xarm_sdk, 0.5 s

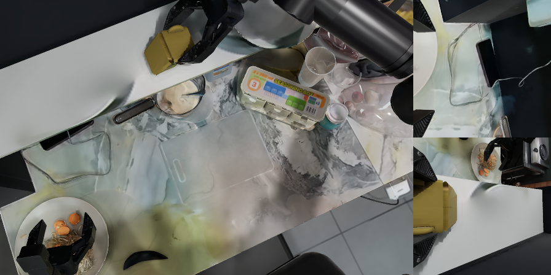R 564 -65 363, 2 73 -68, 100 -4 -1, 73. L 376 341 109, 79 -19 -58, -25 -97 -2, 103. Camera 215 20 1021, 21 -10 -97, -41 -91 0
right.set_servo_cartesian([564.1, -64.6, 363.4, -179.5, -47.0, 87.6])
right.set_gripper_position(603)
left.set_servo_cartesian([375.8, 341.4, 108.7, -177.6, -54.4, -16.7])
left.set_gripper_position(850)

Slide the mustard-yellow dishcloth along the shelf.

right.set_servo_cartesian([563.8, -58.2, 376.4, -180.1, -47.3, 88.3])
right.set_gripper_position(547)
